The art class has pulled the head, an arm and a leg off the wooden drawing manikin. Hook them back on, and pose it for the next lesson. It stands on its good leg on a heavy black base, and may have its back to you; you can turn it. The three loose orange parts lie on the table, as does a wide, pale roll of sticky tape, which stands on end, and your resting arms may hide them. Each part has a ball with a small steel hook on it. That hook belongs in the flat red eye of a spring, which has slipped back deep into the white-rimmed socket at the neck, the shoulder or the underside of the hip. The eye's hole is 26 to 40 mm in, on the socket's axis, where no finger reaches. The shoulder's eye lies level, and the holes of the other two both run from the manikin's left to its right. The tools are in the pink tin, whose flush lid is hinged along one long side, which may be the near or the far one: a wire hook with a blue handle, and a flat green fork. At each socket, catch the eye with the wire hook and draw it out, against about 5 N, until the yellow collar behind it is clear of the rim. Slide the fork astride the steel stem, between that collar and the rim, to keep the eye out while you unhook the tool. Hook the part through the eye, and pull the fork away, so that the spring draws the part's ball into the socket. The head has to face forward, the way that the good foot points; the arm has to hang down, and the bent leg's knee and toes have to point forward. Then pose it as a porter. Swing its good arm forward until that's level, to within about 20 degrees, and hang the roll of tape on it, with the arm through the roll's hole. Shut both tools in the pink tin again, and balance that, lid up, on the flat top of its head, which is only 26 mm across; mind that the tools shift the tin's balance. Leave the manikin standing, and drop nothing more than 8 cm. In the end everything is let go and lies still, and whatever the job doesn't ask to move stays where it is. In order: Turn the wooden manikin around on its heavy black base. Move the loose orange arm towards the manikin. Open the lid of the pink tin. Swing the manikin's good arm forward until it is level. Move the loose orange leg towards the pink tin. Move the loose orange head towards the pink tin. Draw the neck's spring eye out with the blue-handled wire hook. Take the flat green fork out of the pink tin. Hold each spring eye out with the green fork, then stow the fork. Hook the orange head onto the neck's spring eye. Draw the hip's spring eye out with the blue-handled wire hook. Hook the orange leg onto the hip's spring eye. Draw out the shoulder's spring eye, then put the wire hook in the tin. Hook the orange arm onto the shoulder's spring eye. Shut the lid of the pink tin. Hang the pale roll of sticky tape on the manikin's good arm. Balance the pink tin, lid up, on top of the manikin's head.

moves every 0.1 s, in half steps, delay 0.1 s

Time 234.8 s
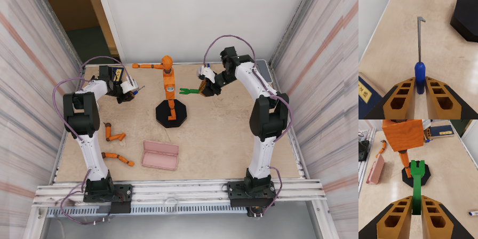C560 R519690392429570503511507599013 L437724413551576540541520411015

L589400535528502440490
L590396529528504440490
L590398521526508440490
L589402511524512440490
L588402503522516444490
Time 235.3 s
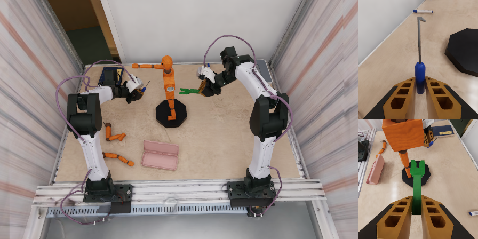C560 R519690392429570503511507599013 L450721415569557545549508413015

L585408496519518446490
L582416488517522449490
L578424480515524451490
L575434473513526453490
L574446465510528457490
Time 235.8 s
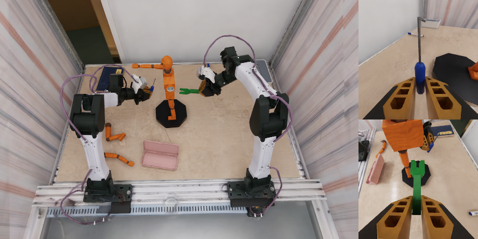C560 R519690392429570503511507599013 L463716412584536541545496411015

L570460459508530461490
L569470455506530462490
L565476450503532466490
L564478446505532468490
L560480444505532472490
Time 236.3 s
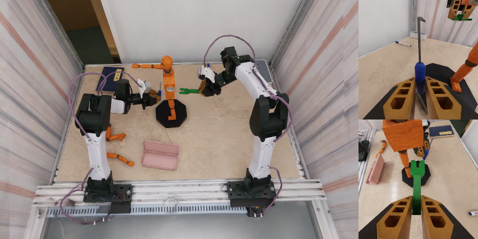C560 R519690392429570503511507599013 L475716403594518528531482407015

L556484441505532474490
L550488445506530479490
L543490452506526482490
L532486465509520487490
L527482471511518489490
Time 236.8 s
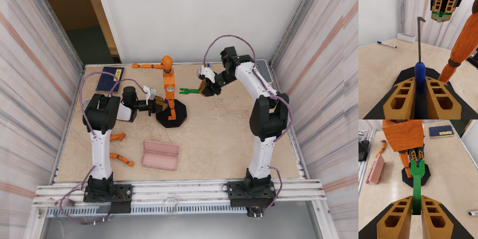C560 R519690392429570503511507599013 L483719394598510516518474405015

L525482472511516489490
L520482478511514491490
L518476484513514493490
L515464489515512493490
L513456493519510494490
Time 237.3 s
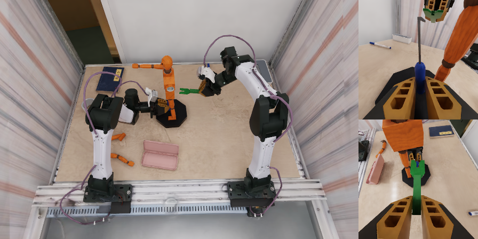C560 R519690392429570503511507599013 L485719392599507512514474405015

L512446497521510494490
L512448497521510494490
L512448497521510494490
L512448499521508494490
L512448499521508494490
L512448499521508494490
L510450499521508494490
L506456503519506494490
L504468504513504495490
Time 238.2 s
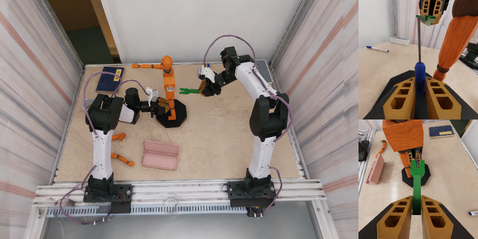C560 R519690392429570503511507599013 L487715391599505509510478403015

L502486504
hold
L500504502
L498504502
L500504502
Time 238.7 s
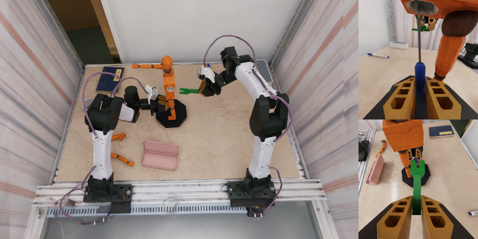C560 R519690392429570503511507599013 L487712391600503508508483402015

L500504502
L500504502
L500504502
L498506502
L498504502
L500506500
L500500502
L500496502502498500490
L500492502
L502488502
L502484504504498500490
L502478504506498501490
L501476510508498499490
L498478516508498499490
L498484516506496499490
L496486516506496501490
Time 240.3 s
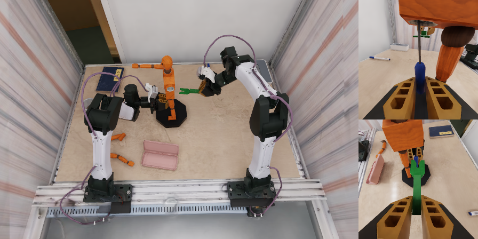C560 R519690392429570503511507599013 L487709393600502508508486401015

L496488518506496501490
L496486518506496499490
L495486514506496499490
L495494510
L495496508
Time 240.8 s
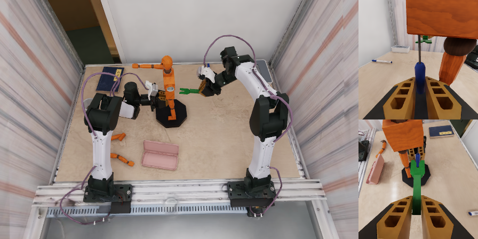C560 R519690392429570503511507599013 L488707394600501508508489401015

L495496508
L493496507
L493496507
L495496506
L498496504
L498498504
L498498504
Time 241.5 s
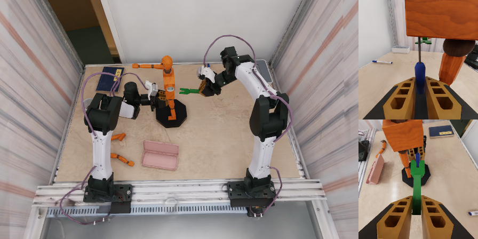C560 R519690392429570503511507599013 L488706394600500508508490401015

L498498504
hold
L500494504
L500488504502500500490
L499482506504500500490
L499478506506500501490
L499476506
L500480504504500500490
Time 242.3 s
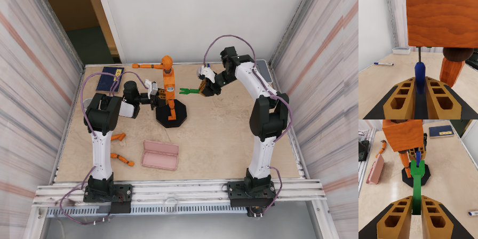C560 R519690392429570503511507599013 L488704395600500508508492401015

L500488504
L498496502
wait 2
L501500494
L501500488
L504502484496502502490
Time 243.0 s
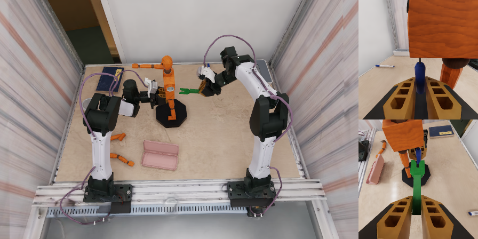C560 R519690392429570503511507599013 L488701396600499508508495400015

L504508478494502501490
L503510474494502501490
L503510474492502501490
L502510478494502501490
L502510484
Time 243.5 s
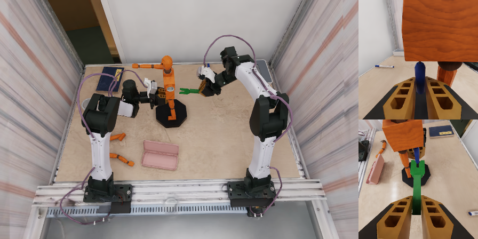C560 R519690392429570503511507599013 L488701394600499508508494401015

L501510486
L501510486
L504510484
L503510488
L503508488
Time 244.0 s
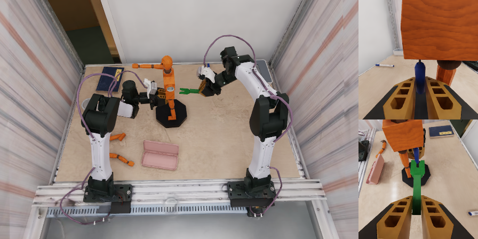C560 R519690392429570503511507599013 L487701394600500510510492401015

L503506490
L503504490
L503502492
L503502492
L505500492
L503500492
L503500494
L503500494
L503500494
L503500494
L503500494
L503500494
L503500494
L503500494
L503500494
L502500496
L502500496
L502500496
L502500496
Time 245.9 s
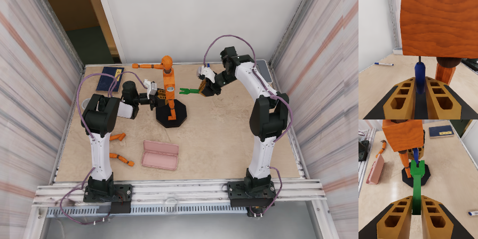C560 R519690392429570503511507599013 L487702393600500510510491401015

L502500496
L502500496
L502500496
L502500496
R492500501 L502504496
R486500503500496500490 L501510494498502502490
R478500502 L501514494
R474504501500494500490 L501518492
R472514501498494500490 L501528492494502501490
R472518501496494500490 L499540490492500503490
R476522504496494500490 L497552490488500503490
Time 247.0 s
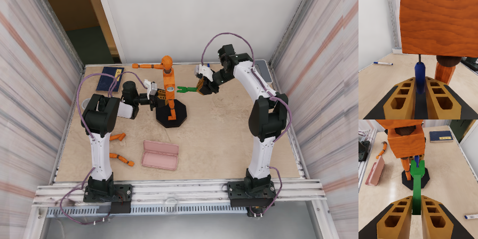C560 R515687392428569504509503600013 L487703393600501509509489401015

R478528504494496499490 L495562491485500505490
R486530503492496497490 L495556493488500503490
R485528505494496497490 L495566491485500505490
R485526505494496499490 L495574489483500504490
R486526501494496499490 L493580489481500504490
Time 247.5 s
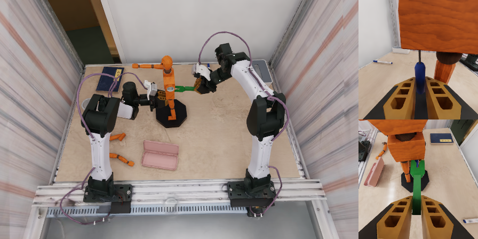C560 R513686393427569504507502600013 L487704393600501510510488401015

R488526501492498497490 L495576489483500504490
R486526501492498497490 L495576491483500504490
R484526500494496497490 L493576491481500504490
R482528498494496499490 L493578489481500504490
R480528498494496499490 L493582489481500504490
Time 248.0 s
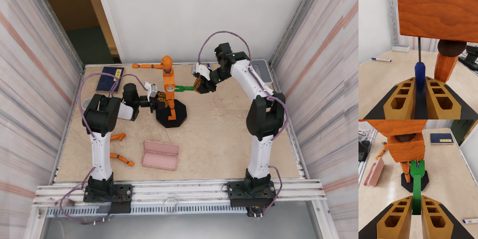C560 R513686393428569503506502600013 L487707392600502509510486402015

R480528500494496499490 L493578489481500504490
R480528500494496499490 L493572491481500504490
R480528500494496499490 L493568491481500504490
R480528500494496499490 L493564491483500504490
R480528500494496499490 L493564491483500504490
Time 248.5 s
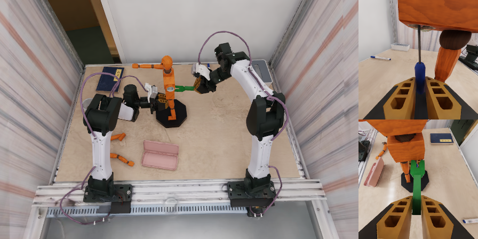C560 R513686393428569503506502600013 L487709392600502509509485402015

R480526498494496499490 L493564491483500504490
R482522496494496499490 L495560491483500504490
R490512499 L495554493485498505490
R507500509 L495550493487498505490
R509494509 L494544495488498503490
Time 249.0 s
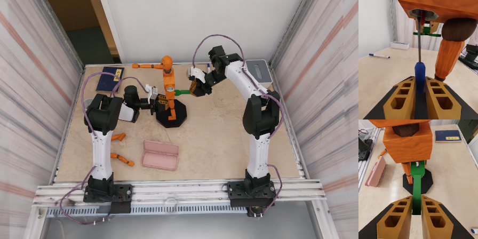C560 R508691392428570498502505600013 L487711391600503509509482402015

R509494507 L494540495490498503490
R509494507 L494536495490498503490
R507494507 L494534497492498503490
R504496502 L494532497492498503490
L494532497492498503490
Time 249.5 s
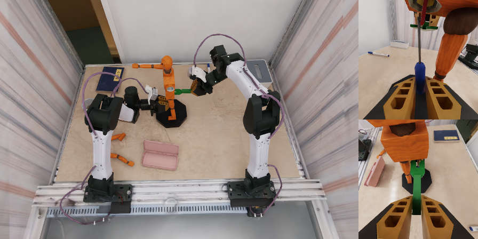C560 R509690393428570499504505600013 L487713391600503509509481402015

L494532497492498503490
L494532497492498503490
L494532497492498503490
L496532498492498503490
L494532497492498503490
L494532497492498503490
L494532497492498503490
L494538495490500503490
L494544495488498503490
L495548493488498503490
L495550493485498505490
L495550493485498505490
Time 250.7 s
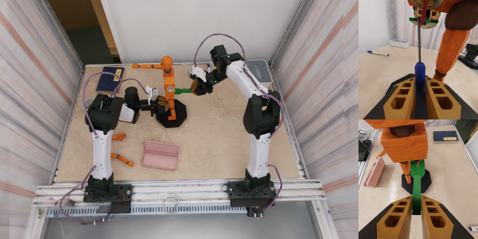C560 R509690393428569500504505600013 L487714391600503509509480402015

L495552491485498505490
L495550493485498505490
L495546493488498503490
L495542493488498503490
L494540495488498503490
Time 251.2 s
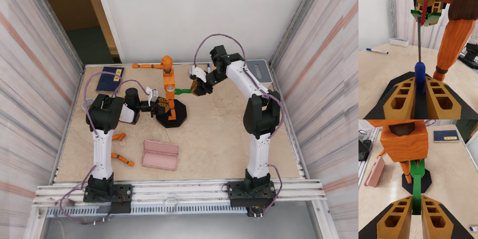C560 R509690393428569499504505600013 L487716390600504509509478403015

R500496500 L494536495490498503490
L494534495490498503490
L494534495490498503490
R500496500 L494532495490498503490
L494532495490498503490
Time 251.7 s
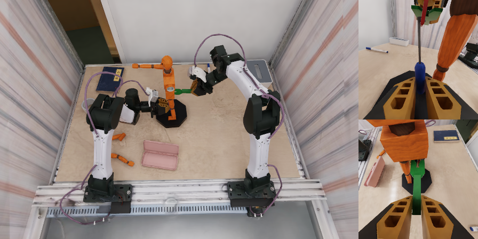C560 R509690393428569499504505600013 L487717390600504509509478403015

L494532495490498503490
L494532495490498503490
L494532495490498503490
L494532495490498503490
L494532495490498503490
L494532495490498503490
L494532495490498503490
L494532495490498503490
R500492500502500500490 L494532495490498503490
R500488500504500500490 L494532495490498503490
R500482502506500503490 L494532495490498503490
R500478502506500503490 L494532495490498503490
R502476504508500503490 L494532495490498503490
R503476506508500503490 L494532495490498503490
R503480506506500503490 L494532495490498503490
R503482506506500503490 L494532495490498503490
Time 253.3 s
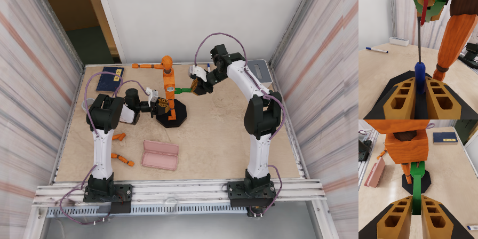C560 R509689393428569500504504600013 L487717390600504509509478403015

R503486506 L494532495490498503490
R504486504 L494532495490498503490
R497488506 L494532495490498503490
R489488505506498501490 L494532495490498503490
R485488505506496501490 L494532495490498503490
R481490506506496501490 L494532495490498503490
R481494508506496503490 L494532495490498503490
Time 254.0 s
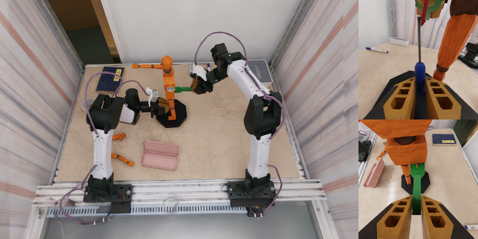C560 R509687393428569501504502600013 L487717390600504509509478403015

R475494508506494503490 L494532495490498503490
R471496509506494505490 L494532495490498503490
R467496509506492505490 L494532495490498503490
R463498510503492506490 L494532495490498503490
R459500510503490508490 L494532495490498503490
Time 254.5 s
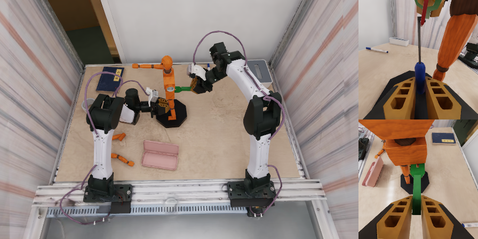C560 R509687393430571503504500600013 L487717390600504509509478403015

R461502508501490510490 L494532495490498503490
R465504507501492510490 L494532495490498503490
R467504505501492510490 L494532495490498503490
R469504505501492510490 L494532495490498503490
R469504505501492510490 L494532495490498503490
R469504505501492510490 L494532495490498503490
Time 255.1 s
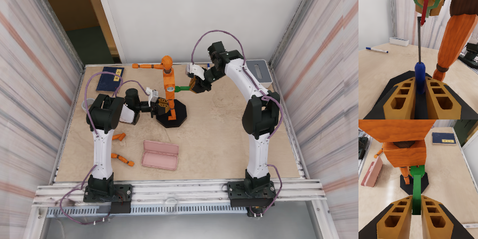C560 R508687394430571502503499600013 L487717390600504509509478403015

R471504505501492510490 L494532495490498503490
R479502506501494508490 L494532495490498503490
R489500505 L494532495490498503490
R498498504 L494532495490498503490
R502498504 L494532495490498503490
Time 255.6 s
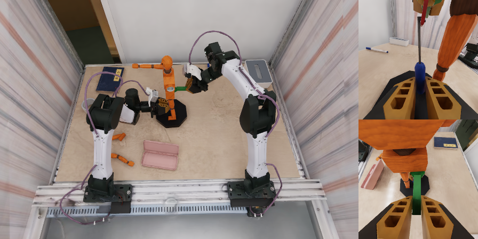C560 R504687394427568499500500600013 L487717390600504509509478403015

L494532495490498503490
L494532495490498503490
L494532495490498503490
L494532495490498503490
L494532495490498503490
L494532495490498503490
L496524498492498503490
L496516500494498501490
L498510500496500502490
L500502500498500502490
L502496502500500500490
L502488504502500500490
L504482504504500500490
L503474506506500499490
L503476506506500499490
L503476506506500499490
L503476506506500499490
L503476506506500499490
L503476512508500499490
L502476518508500499490
L500476522508498499490
L501478526508498499490
L499484530508496499490
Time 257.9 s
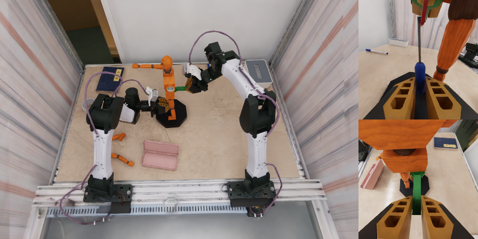C560 R503687394427568499499500600013 L487715391600503507508480402015

L499486532506494499490
L497492530504494500490
L497492530504492500490
L497492530504492500490
L497492530504492500490
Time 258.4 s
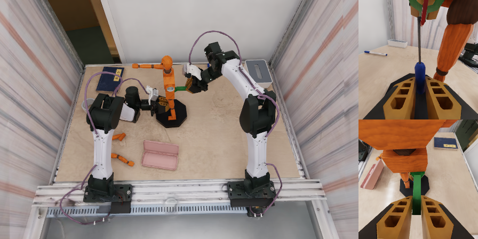C560 R503687394427568499499500600013 L487715391600503505506481402015

L497492530504490500490
L497492528504490500490
L495494526502490500490
L496496524500490500490
L494500520498490500490
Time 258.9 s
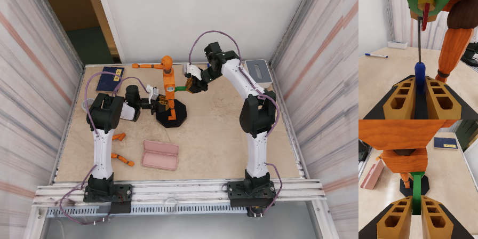C560 R503687394427568499499500600013 L488714392600502504505484401015

L494502516498490502490
L495500514498492500490
L495498512498494500490
L495498508
L498498504
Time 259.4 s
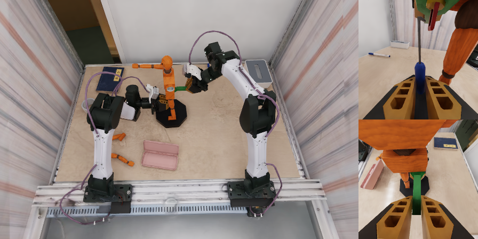C560 R503687394427568499499500600013 L488714394600503508508483402015

hold
hold
hold
hold
hold
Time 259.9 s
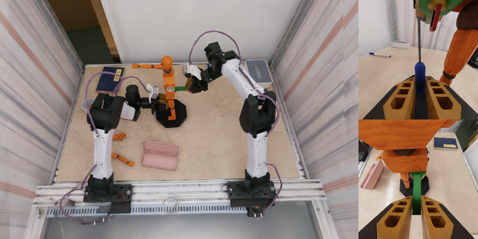C560 R503687394427568499499500600013 L488714394600503508509483402015

hold
L498524500494500503490
L496546498487498505490
L492550503483496508490
L489548509481494512490
L484528517482490516490
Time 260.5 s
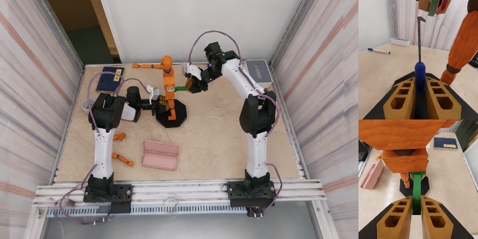C560 R503687394427568499499500600013 L488718394600505509509479403015

L478514522484488519490
L474502520484486521490
L470486517486484521490
L469480511484484523490
L467476507484484523490
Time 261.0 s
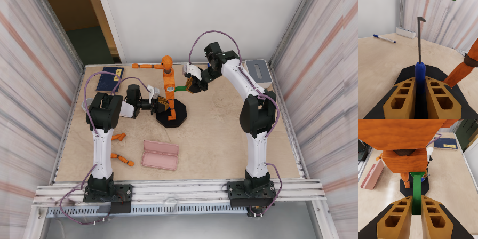C560 R503687394427568499499500600013 L484723398598516515519469407015

L464476502484484524490
L460476496483482526490
L455476489481482530490
L452478481479482532490
L446484473475482534490
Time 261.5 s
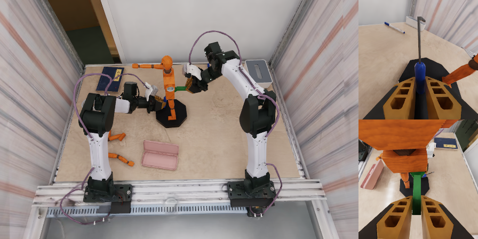C560 R503687394427568499499500600013 L478723399591533523535462414015

L441490464472482535490
L436496455470480537490
L435496449470480539490
L433498443468480539490
L430502437466482539490
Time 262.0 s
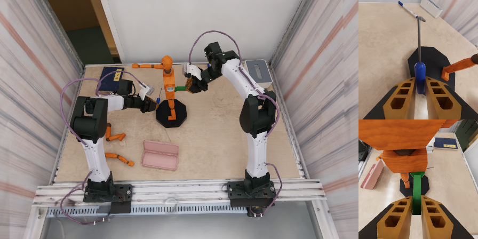C560 R503687394427568499499500600013 L469723395578556528555459427015

L427508430464482539490
L425510428464482541490
L425506428466482541490
L425502426466482541490
L423498428468480541490
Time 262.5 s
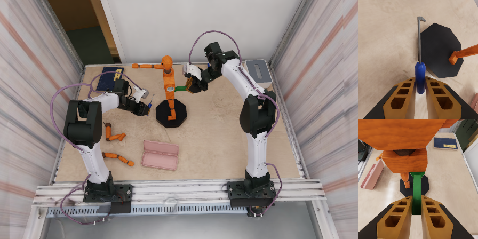C560 R503687394427568499499500600013 L457726388559577524573462443015

L421496430466478541490
L418492434468478541490
L416490435468478541490
L415484443470478541490
L415478449470478543490
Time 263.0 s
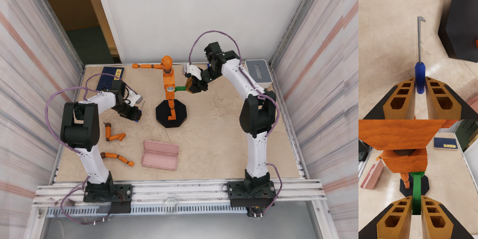C560 R503687394427568499499500600013 L444729380535592515587474459015

L416476459472478543490
L417478466472478543490
L422488474472482539490
L428500479470484535490
L441514484473488527490
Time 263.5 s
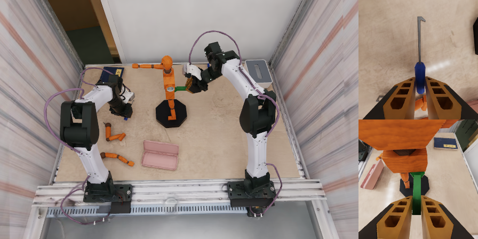C560 R503687394427568499499500600013 L431725382510599511596493472015

L455516484478490522490
L468510479481494514490
L480510478485496509490
L486512477487498505490
L488516477488498503490
